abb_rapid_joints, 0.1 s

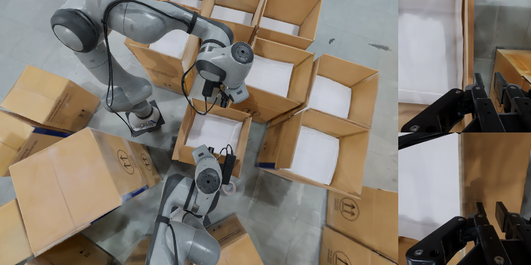R joints 42 -43 10 -164 9 133 -93, 228 -86 442, 14 16 -98, -65 -73 -21, 19. L joints -88 -23 54 -126 19 111 -1, 426 136 503, 0 0 -100, 66 75 0, 20. Camera 184 -78 1204, 8 17 -98, 90 -44 0
T_ROB_R: MoveAbsJ [41.7,-42.9,10.0,-163.5,9.0,133.4,-92.8], vmax, fine, tool0;
T_ROB_R: g_MoveTo 19.1;
T_ROB_L: MoveAbsJ [-88.2,-22.6,53.6,-125.8,19.4,110.7,-1.4], vmax, fine, tool0;
T_ROB_L: g_MoveTo 19.6;

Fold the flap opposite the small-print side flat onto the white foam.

T_ROB_R: MoveAbsJ [42.0,-37.8,10.8,-166.3,9.6,145.5,-92.8], vmax, fine, tool0;
T_ROB_R: g_MoveTo 19.3;
T_ROB_L: MoveAbsJ [-88.6,-21.1,56.4,-126.8,19.0,112.9,0.7], vmax, fine, tool0;
T_ROB_L: g_MoveTo 19.5;
